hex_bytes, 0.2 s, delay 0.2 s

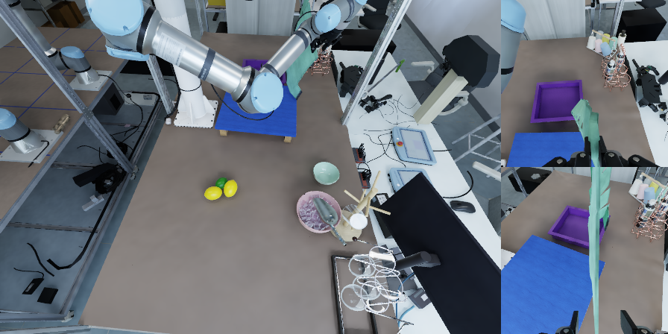R 331 516 1056, -14 86 48, 96 0 28, 55. L 273 329 1247, 7 87 50, 99 0 -13, 12. Camera 1000, 1 82 57, 100 -1 0

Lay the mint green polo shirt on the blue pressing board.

809800826800800800609800800800800800800FF9
